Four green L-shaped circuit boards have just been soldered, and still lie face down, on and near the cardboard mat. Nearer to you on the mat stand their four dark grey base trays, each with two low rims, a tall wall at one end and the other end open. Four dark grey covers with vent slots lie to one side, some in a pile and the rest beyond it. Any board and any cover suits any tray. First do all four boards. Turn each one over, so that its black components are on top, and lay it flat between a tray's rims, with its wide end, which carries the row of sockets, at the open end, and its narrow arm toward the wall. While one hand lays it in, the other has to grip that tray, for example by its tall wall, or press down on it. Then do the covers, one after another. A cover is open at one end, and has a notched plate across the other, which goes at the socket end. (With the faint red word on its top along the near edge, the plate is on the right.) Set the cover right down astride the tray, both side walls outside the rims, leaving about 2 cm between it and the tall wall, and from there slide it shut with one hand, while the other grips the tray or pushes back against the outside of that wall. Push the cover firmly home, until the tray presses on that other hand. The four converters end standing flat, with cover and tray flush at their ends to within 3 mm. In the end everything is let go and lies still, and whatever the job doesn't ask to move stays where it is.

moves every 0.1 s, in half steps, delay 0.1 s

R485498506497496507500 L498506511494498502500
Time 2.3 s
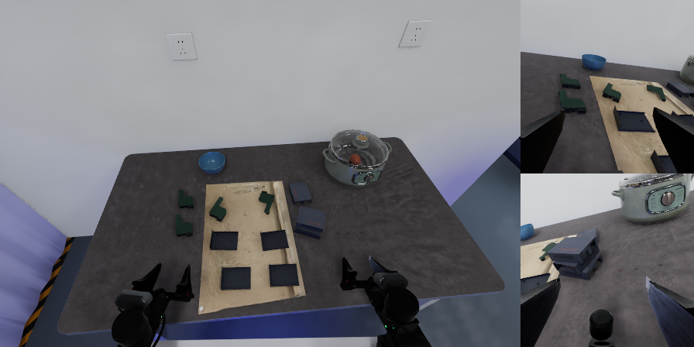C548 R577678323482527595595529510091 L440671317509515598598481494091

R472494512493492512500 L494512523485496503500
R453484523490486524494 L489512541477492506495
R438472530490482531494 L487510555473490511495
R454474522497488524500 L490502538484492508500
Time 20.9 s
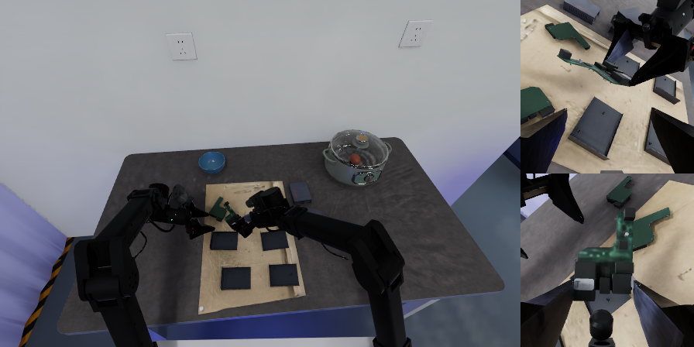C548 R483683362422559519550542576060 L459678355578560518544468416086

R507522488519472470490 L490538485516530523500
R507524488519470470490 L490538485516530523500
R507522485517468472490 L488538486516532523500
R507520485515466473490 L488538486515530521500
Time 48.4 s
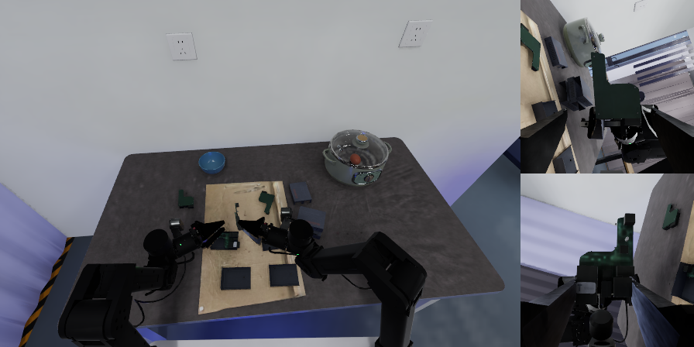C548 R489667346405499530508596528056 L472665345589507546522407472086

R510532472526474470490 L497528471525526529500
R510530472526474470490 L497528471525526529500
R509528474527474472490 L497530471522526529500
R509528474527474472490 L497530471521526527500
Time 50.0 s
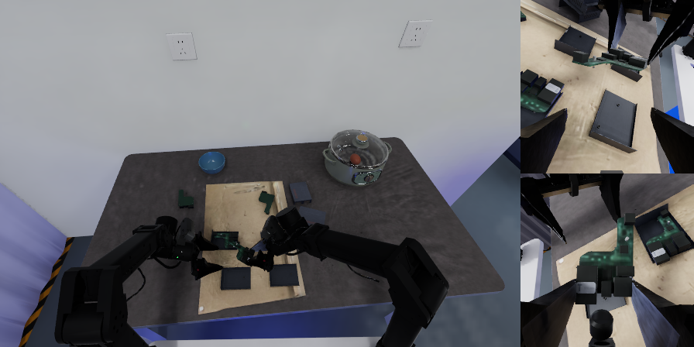C548 R494682332422562492521538590056 L468686326580559510533469411086

R515528475524474471490 L495524475521524527500
R516530474524476471490 L494524473520524525500
R516528477522478473490 L493524476518522526500
R514524481520480476490 L495520479516518523500
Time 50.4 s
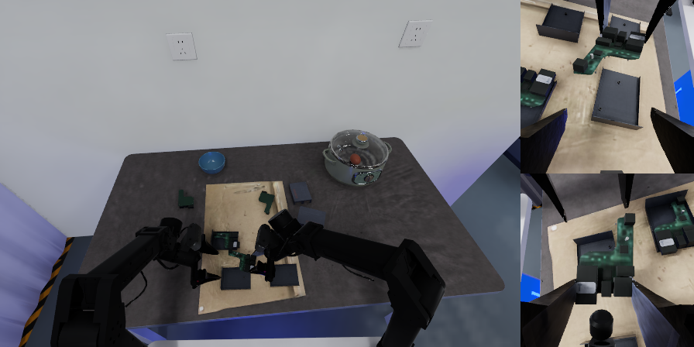C548 R495686328433574492513522597056 L467690322571570507524486404086

R511518485515484483490 L496516483511514517500
R510514486511488485490 L497512488511512512500
R508512487510488486490 L498510487510510510500
R508512487510488486490 L498510487508510512500
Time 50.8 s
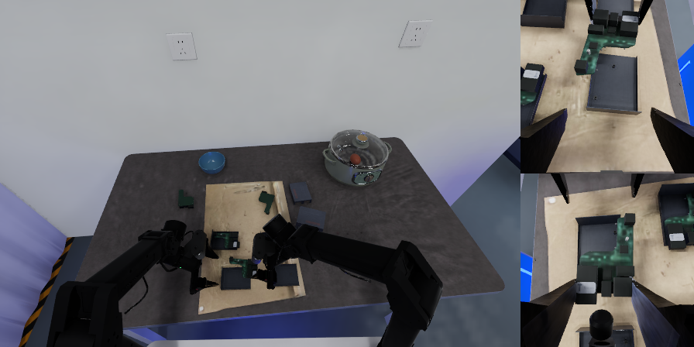C548 R495689325443582495505509599056 L466694320563577508515497401086

R508512487508490487490 L499510488508510512500
R508512487507492488490 L499508488507508510500
R507510488507492488490 L500506490506506508500
R504506492503496493490 L500504493
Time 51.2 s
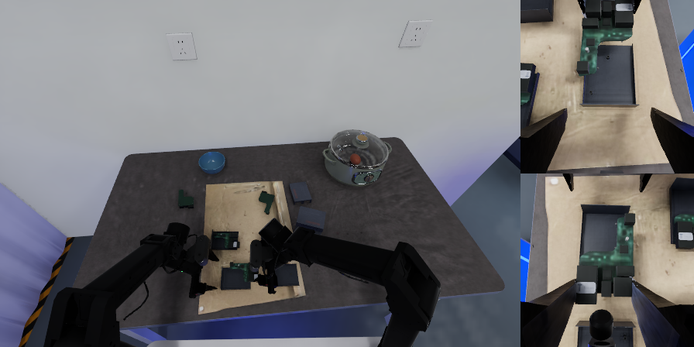C548 R496691323450587498498501600056 L465696318556582509508506400086

R504502495 L501502494
R503500498 L502498496
R504500495 L502498496
R504500495 L502498496
R502500496 L502498496
R502500496 L502498496
R504500495 L503496498
R502500496 L502498496
R502500496 L503498498
R502500496 L503498498
R504500495 L503498498
R504500495 L503498498
R502500496 L503498498
R502500496 L503498498
R502500496 L503498498
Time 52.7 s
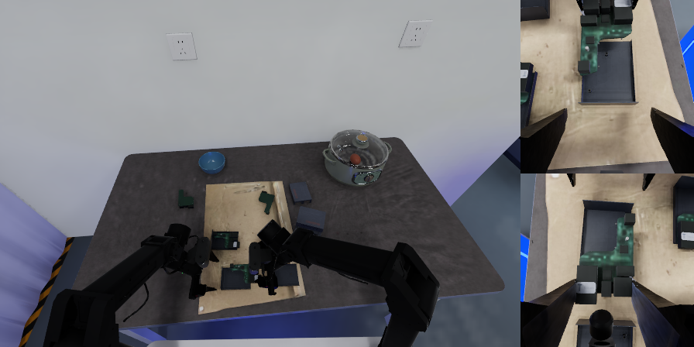C548 R496691323451587498497500600056 L465697317556583510507506400086

R502500496
R502500496
R502500496
hold
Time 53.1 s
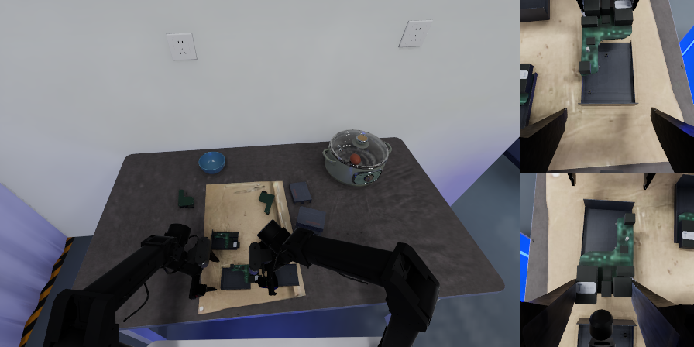C548 R496691323452588498497500600056 L465696317556582509508506400086

hold
R498502497 L504506499
R496504498 L507512500
R492508498 L512524504
R487510499 L516530506
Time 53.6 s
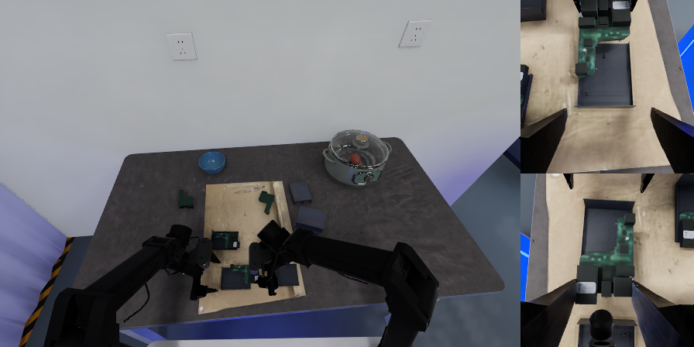C548 R496691323452588498497501600056 L467698317556582508507505400086

R484510499 L513526505
R483510500 L509518506
R484510501500502500490 L502510506501498502478
R482510502 L499506506499500503478
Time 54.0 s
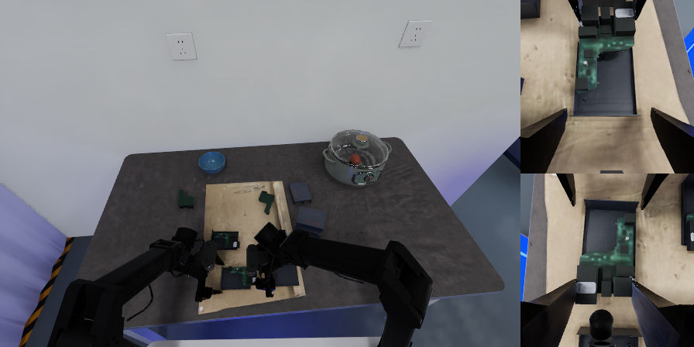C548 R494694322452588497497502600056 L469702317557582508507505400081

R485510503 L498504504499500503488
R486510505 L497504502501500504495
R488512503 L497502502502500503495
R488512503 L496502501502500503495
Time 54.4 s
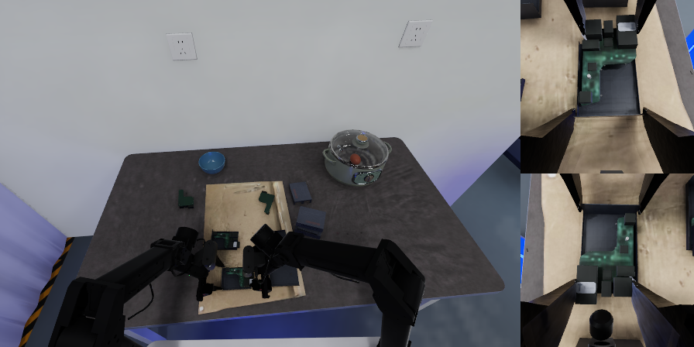C548 R492696322452588496497503600056 L469702317557582508507505400069

R491512504 L496502501501500502505
R492512503 L497502502
R493510505 L497502502
R495508503 L497502502
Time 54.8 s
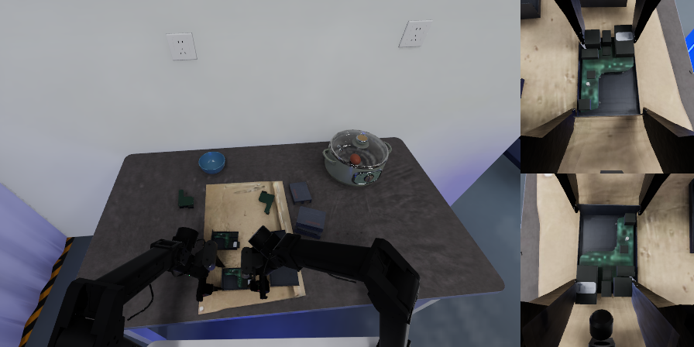C548 R490698322452588497497502600056 L469702317557582508507505400069

R497504502 L497502502
R498502501 L497502502
L497502502
L497502502
L497502502
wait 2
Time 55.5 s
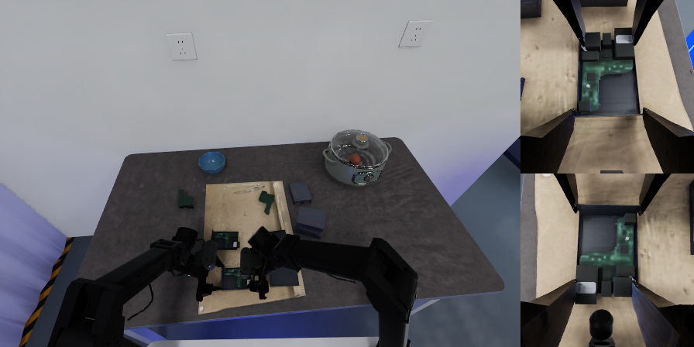C548 R490699322452588497498502600056 L469702317557582509508505400069

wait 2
R500502500
R500504500
R500504500
R500504500
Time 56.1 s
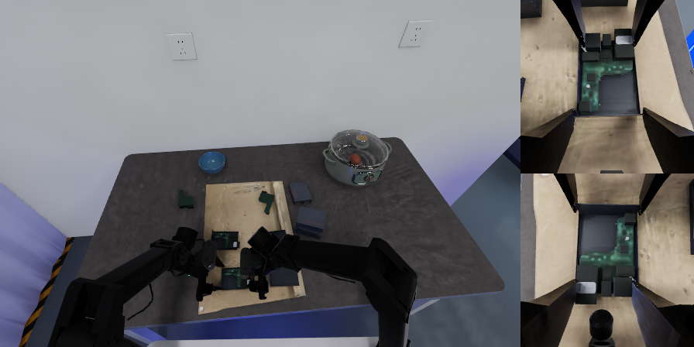C548 R490699322452588497498502600056 L469702317557582508508505400069

R500502500502500499518
R502502499502500499518
R503502501500500500515
hold
